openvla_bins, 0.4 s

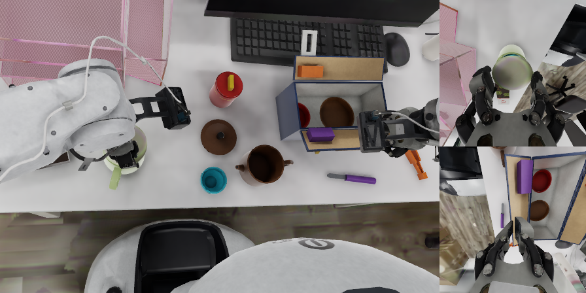R 300 -13 797, -48 21 85, -4 -98 21, 2. L -175 -6 729, -7 18 98, 30 94 -15, 76. Camera 851, 24 -21 -95

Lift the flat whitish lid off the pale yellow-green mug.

93 133 102 118 138 161 42 147 114 110 131 126 118 73
